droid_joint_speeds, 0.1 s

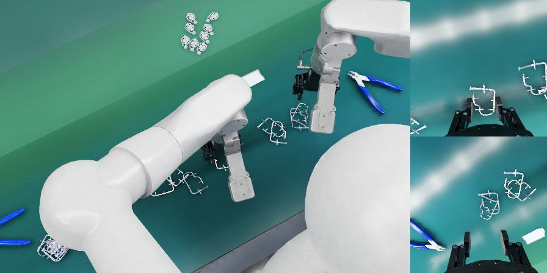R joints 78 57 -92 -104 -11 -9 80, 378 -237 100, 0 0 -100, 54 84 0, 46. L joints -83 6 114 -76 15 -28 -61, 377 -16 15, -1 0 -100, 20 98 0, 35. Camera 19 227 1221, 32 -18 -93, -49 -87 0

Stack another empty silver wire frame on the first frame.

[0.00, 0.00, 0.00, 0.00, 0.00, 0.00, 0.00, 0.36, 0.00, 0.00, 0.00, -0.01, 0.00, 0.00, 0.00, 0.33]
